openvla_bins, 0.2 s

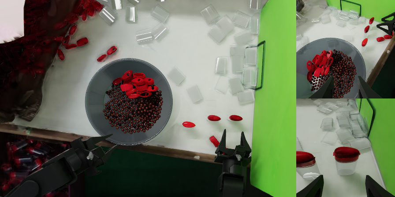R 270 114 1223, 14 -89 44, 99 14 -3, 52. L -98 115 1026, 74 -41 54, 47 88 2, 29. Camera 1298, 0 -6 -100

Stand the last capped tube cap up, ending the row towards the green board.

120 136 105 130 129 129 134 128 128 128 128 128 128 75
